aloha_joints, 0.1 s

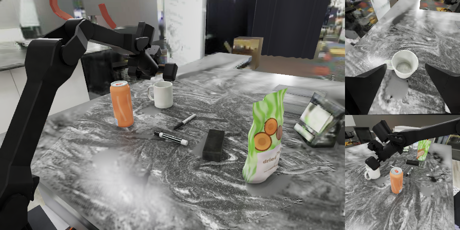R joints 19 131 113 -23 0 0, 594 202 128, 72 24 -65, 32 -95 0, 86. Camera 27 -372 373, 66 60 -45, 66 -75 -3
[0.328, 2.289, 1.977, -0.399, 0.000, -0.002, 1.00]

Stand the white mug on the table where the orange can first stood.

[0.326, 2.398, 2.085, -0.397, -0.005, -0.004, 1.00]
